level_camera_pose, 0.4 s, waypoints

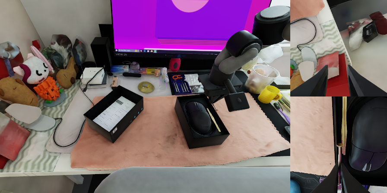R 221 352 322, 9 100 2, -99 10 -12, 4. L -312 220 127, 0 100 1, -34 1 -94, 28. Base. Camera 444, 0 72 69, 100 0 0
R555588330509600502401510488004 L422555282500600501466501406028 B500500500

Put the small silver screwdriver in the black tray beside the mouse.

R554593329508600500401508487019 L422555282500600501466501406029
